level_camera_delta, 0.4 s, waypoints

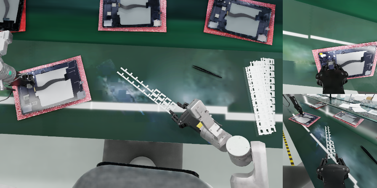R 129 793 123, -58 59 56, 70 0 72, 34. L -439 826 231, -1 100 5, 98 0 20, 20. Camera 848, 0 97 22, 100 0 0

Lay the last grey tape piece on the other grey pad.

R499500501500500501501 L499502500500501500494
